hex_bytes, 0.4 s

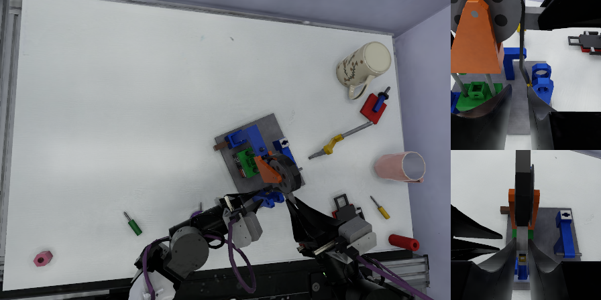R 256 485 -43, -40 23 89, 91 -1 42, 12. L 203 546 -33, 91 -3 41, 41 1 -91, 18. Camera 700, 23 97 12, 97 -23 0

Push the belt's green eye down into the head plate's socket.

800800800800800800FFF7ED7FC8E07F9810806C93
